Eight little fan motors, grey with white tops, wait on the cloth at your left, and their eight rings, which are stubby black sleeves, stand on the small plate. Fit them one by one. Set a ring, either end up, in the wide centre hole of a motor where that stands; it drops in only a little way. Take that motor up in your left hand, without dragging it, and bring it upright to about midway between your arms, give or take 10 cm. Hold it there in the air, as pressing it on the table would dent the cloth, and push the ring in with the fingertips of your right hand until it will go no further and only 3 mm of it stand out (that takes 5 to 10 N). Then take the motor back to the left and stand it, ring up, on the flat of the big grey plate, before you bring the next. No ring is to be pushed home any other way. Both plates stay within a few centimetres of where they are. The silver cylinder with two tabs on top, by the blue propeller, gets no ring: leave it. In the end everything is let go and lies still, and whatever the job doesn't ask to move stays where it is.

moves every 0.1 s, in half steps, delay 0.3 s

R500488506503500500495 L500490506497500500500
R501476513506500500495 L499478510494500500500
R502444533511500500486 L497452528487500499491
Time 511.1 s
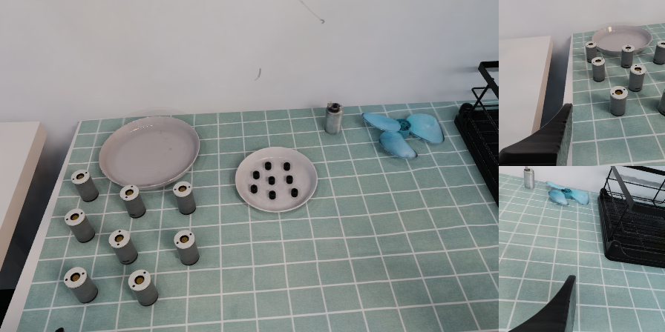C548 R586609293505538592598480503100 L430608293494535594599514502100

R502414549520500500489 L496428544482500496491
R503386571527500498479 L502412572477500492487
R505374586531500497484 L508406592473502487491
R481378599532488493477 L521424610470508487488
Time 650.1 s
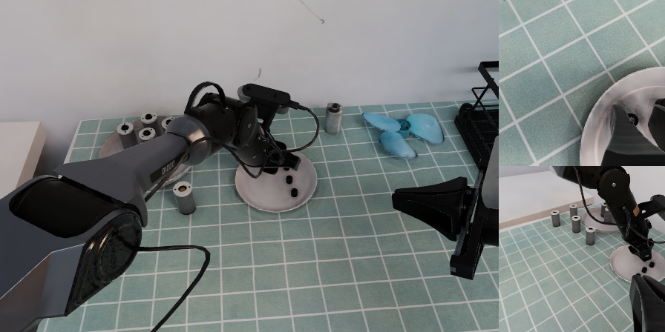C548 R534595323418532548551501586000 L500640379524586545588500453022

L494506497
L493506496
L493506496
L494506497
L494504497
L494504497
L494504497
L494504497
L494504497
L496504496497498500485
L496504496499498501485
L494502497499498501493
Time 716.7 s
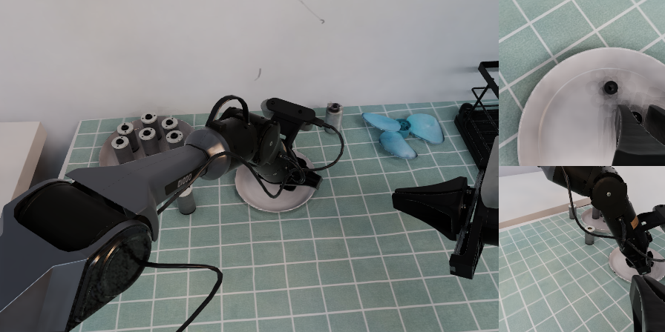C548 R534595323418532548551501586000 L509641370527587542585499447013

hold
L499502499500500500504
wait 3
L499494499
L499486499
L494466497
L490446496
L470424490500496500500
L452406486501494501500
L423410469503490500500
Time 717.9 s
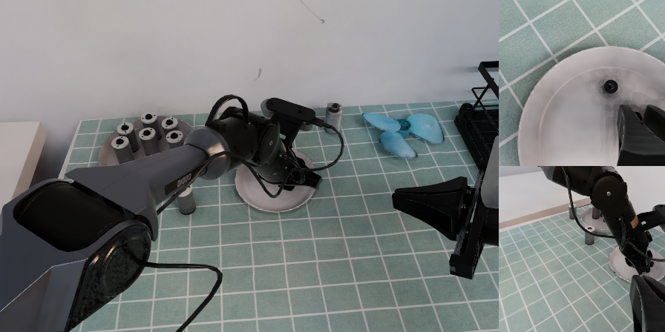C548 R534595323418532548551501586000 L509640370526587541585499447011

L398422458500486500500
L381444447500482500500
L377456446501480499500
L384472458504478499500
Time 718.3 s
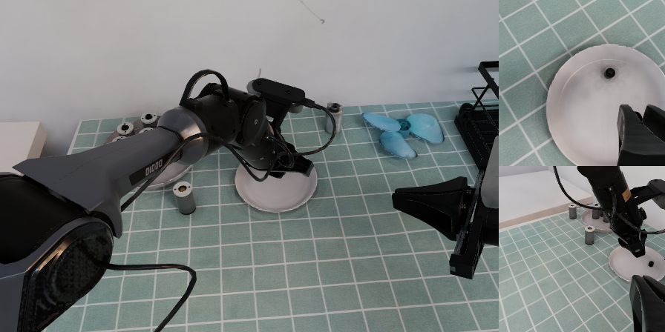C548 R534595323418532548551501586000 L500627364525587542586500450011

L390484472506478497500
L408496494506478497500
L422502508504482499500
L449500512504486499500
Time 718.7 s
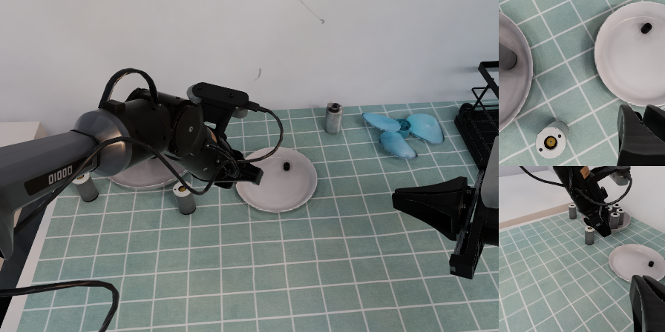C548 R534595323418532548551501586000 L483623356520588543591500458011

L466498512504490499500
L482492510504494499500
L489490509
L492488506
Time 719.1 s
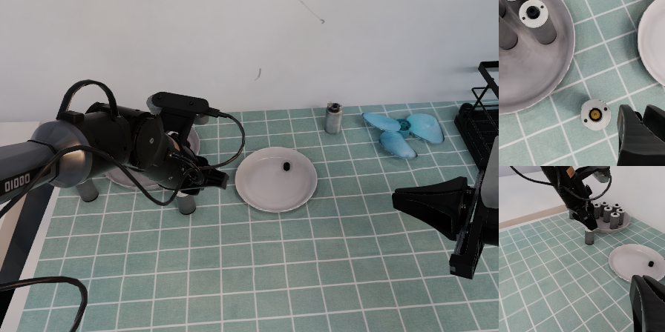C548 R534595323418532548551501586000 L471625356516588545594500467011

L492488506
L493490504
L493490504
L493490504
L493488504
L493488507
L494490506
L496490504
L496492504
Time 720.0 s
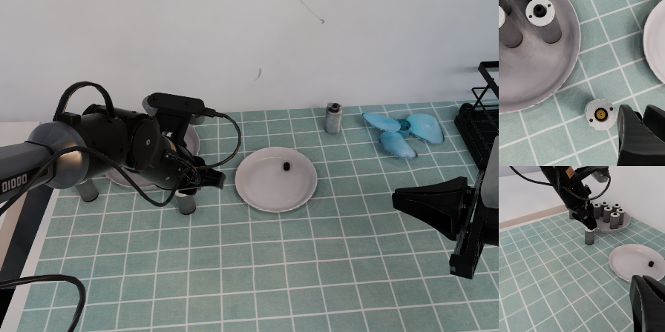C548 R534595323418532548551501586000 L471625356516587546595500468011

L496492504
L496490504
L496490504
L496490504
L496492504
L496492504
L496490504
L496492504
L483496509501496499500
L472502511503492500500
L468506513503492500500
L470510510501492499500
L479510507
L486512506
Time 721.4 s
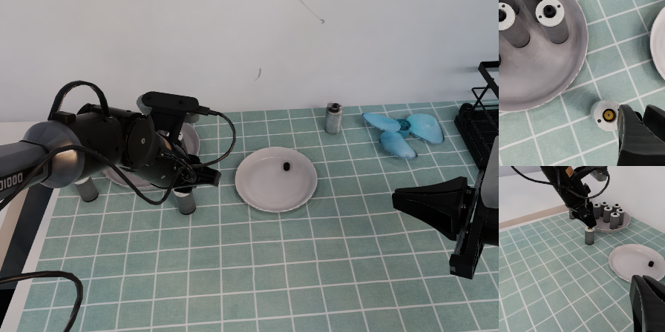C548 R534595323419532548551501586000 L468625357515587547596500471011

L494512503
L499514501
L500512500
L500510500
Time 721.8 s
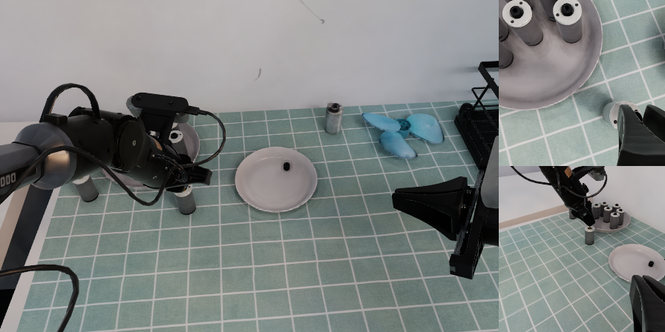C548 R534595323419532548551501586000 L465626358514586548596500473011

L500508500
L500508500
L500508500
L500506500
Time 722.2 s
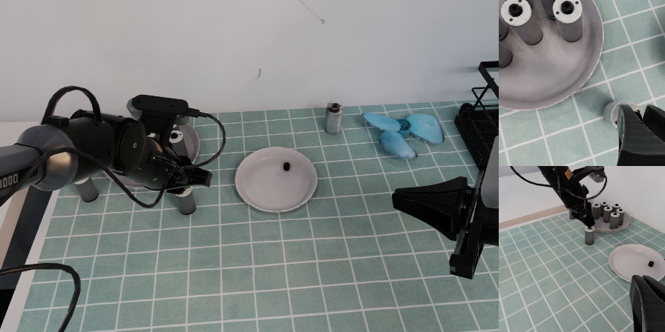C548 R535595323419532548551501586000 L465626358514586548596500473011

L500504500
hold
hold
L500504500
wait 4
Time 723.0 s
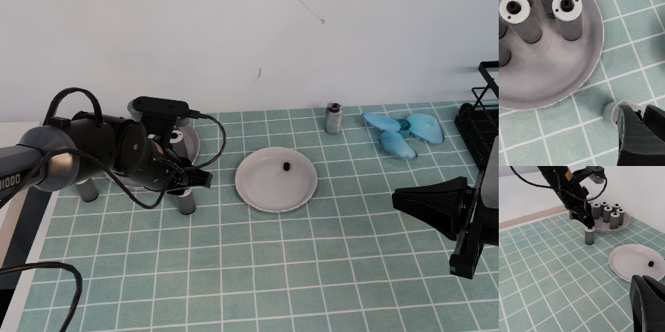C548 R535595323419532548551501586000 L465627358514587548596500473011

L497506500
L497512500
L497514500
L497510500
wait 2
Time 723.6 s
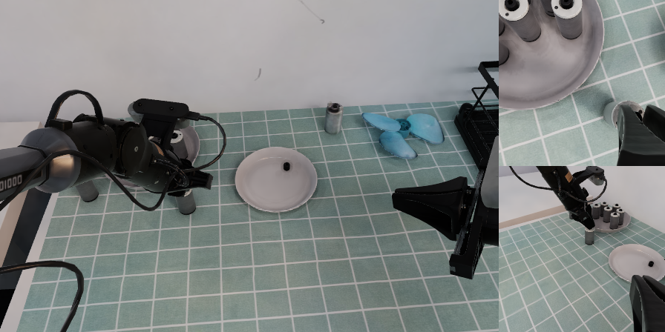C548 R535595323419532548551501586000 L465628358514587548596499473011

hold
hold
L500500500499500501514
L500500500499500501505
hold
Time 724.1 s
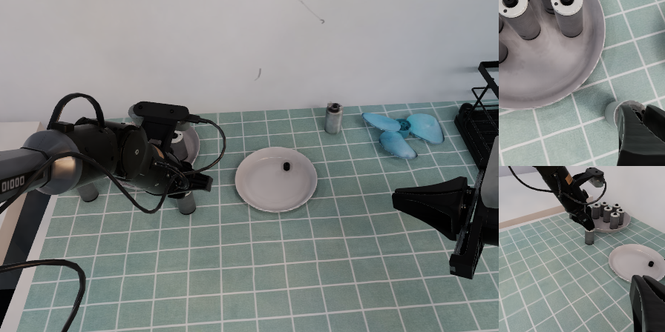C548 R535595323419532548551501586000 L465629358514587548596499473011

hold
hold
hold
hold
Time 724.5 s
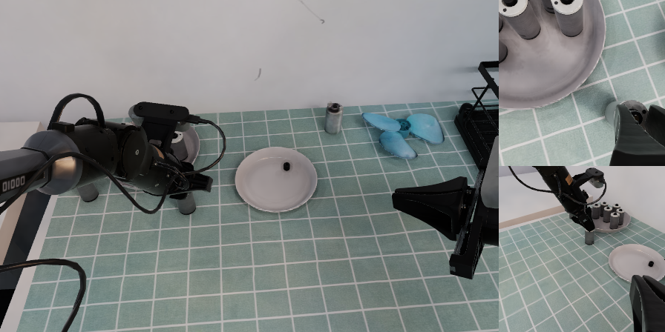C548 R535595323419532548551501586000 L465629358514587548596499473016

L501490501
L500482500
L500484500
L500488500
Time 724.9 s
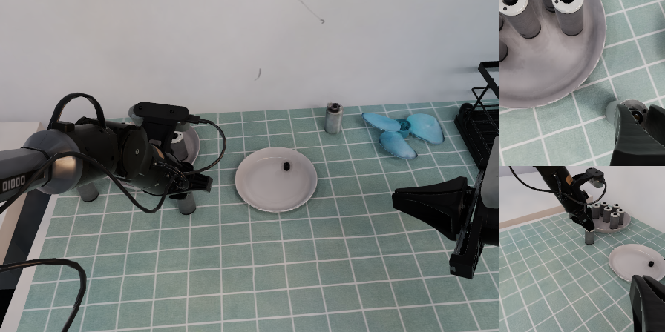C548 R535595323419532548551501586000 L465629358514587547596499473016

L501488501
L501488501
L501488501
L500488503
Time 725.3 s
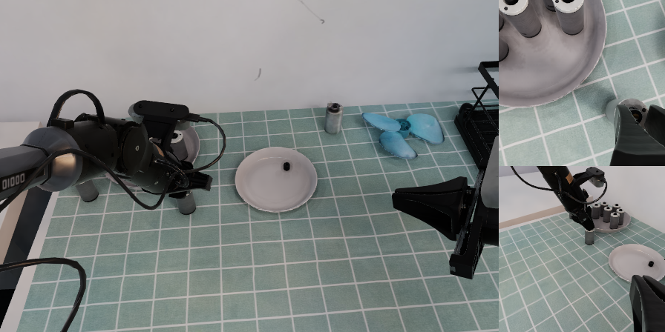C548 R535595323419532548551501586000 L465629358513588546596500473016

L500488503
L501488501
L501488501
L501490501
L500490500
L500490500
L501488501
L501490501503500500528
L501490501503500500528
L499488501503500500516
L501488501
L501490501
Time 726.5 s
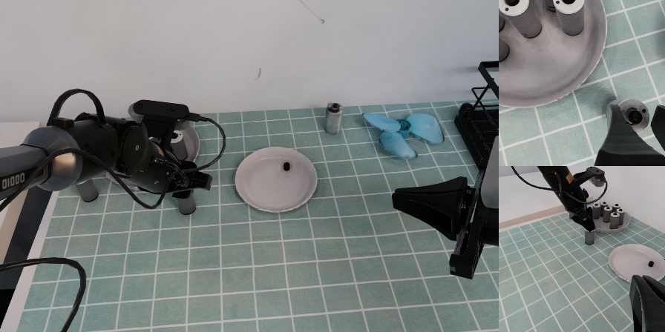C548 R535595323419532548551501586000 L465629358513588546596500474034

L501490501
L501488501
L501494501508502497500
L501500501516502496500
L503512503528502491500
L504518504535502490500
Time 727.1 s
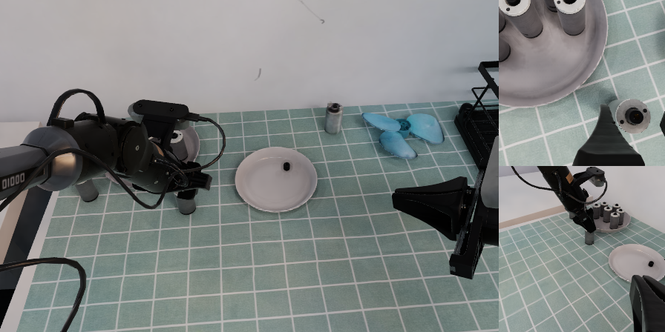C548 R535595323419532548551501586000 L465629358513588546596500474043

L503510506531500491500
L504504507528500491500
L503502506525500491500
L503506503524500493500
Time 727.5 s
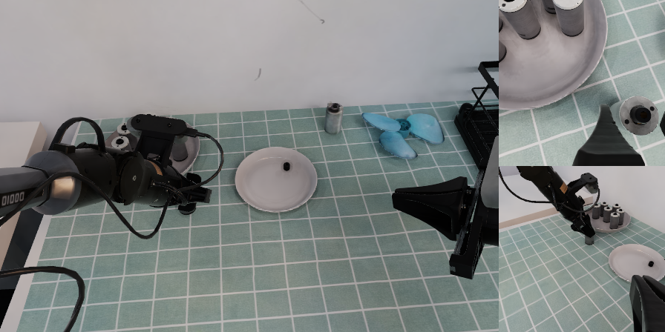C548 R535595323419532548551501586000 L465633358516581556596500473043

L501510501523500494500
L501508501516500496500
L501510501516500496500
L501512501517500494500
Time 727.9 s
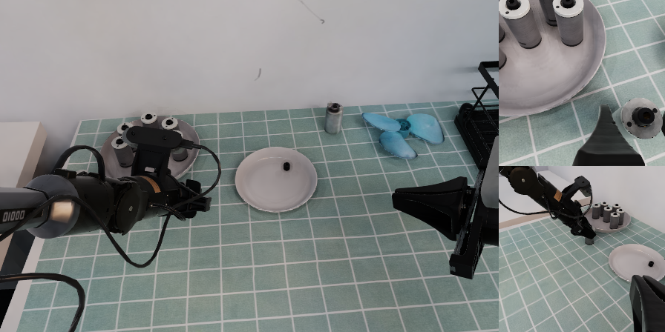C548 R535595323419532548551501586000 L465634359519573566596500473043

L501510499514500494500
L500506497508500497500
hold
hold
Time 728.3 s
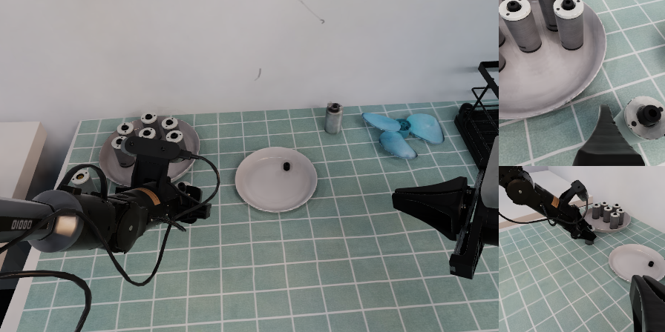C548 R535595323419532548551501586000 L465636359521566572596500473043

hold
hold
hold
hold
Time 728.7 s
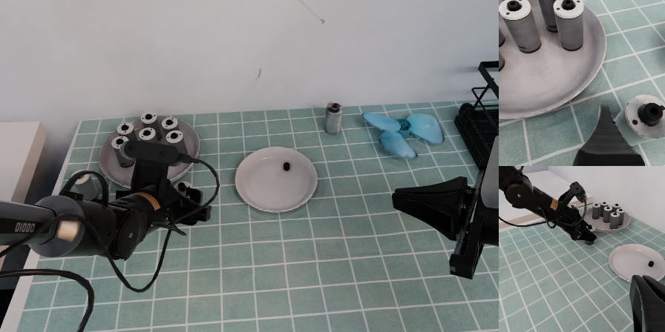C548 R535595323419532548551501586000 L465636359521565573596499473043

hold
hold
hold
L500500500500500500470
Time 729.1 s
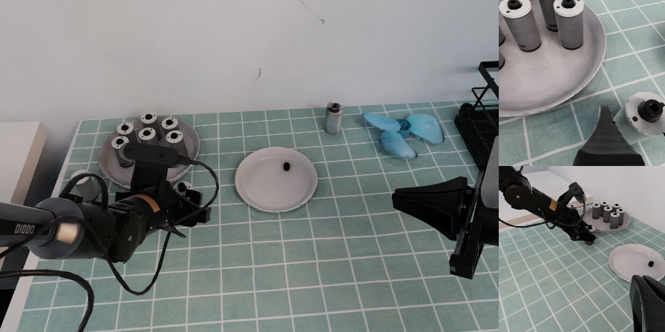C548 R535595323419532548551501586000 L465636359521564573596499473043

L501500501500500500470
L500500500500500500483
L500500500500500500485
L500500500500500500485
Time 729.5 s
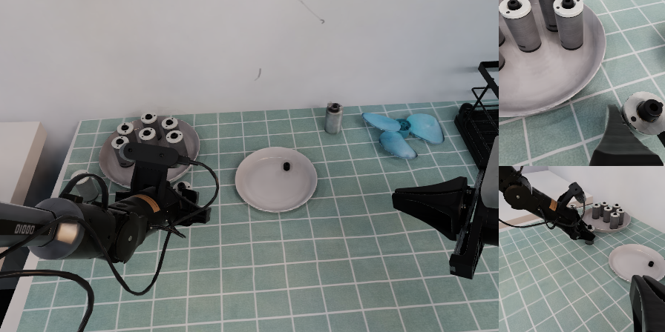C548 R535595323419532548551501586000 L465636359521564573596500472029

L500500500500500500485
L500492500
L500482500
L501462499
L504442499
R489500503500496500500 L523422489504506499490
R477500503500492500500 L541410481506510497490
R449502512500482500500 L570414463507520496490
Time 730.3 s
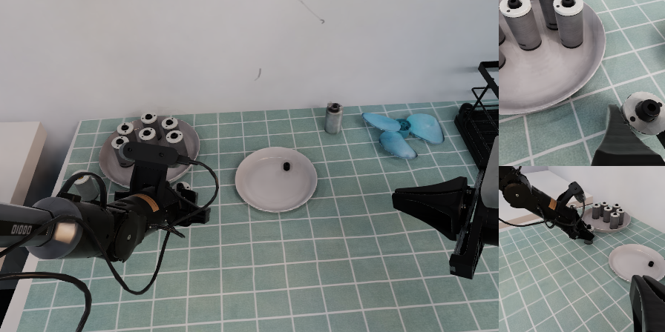C548 R535595323419532548551501586000 L465635358521566572596500472030

R428500519503474500500 L592426444507526496490
R401502526503468500500 L608440427507532496490
R383504528503464500500 L617450416507536496490
R380506525501464501500 L613460417507536496490
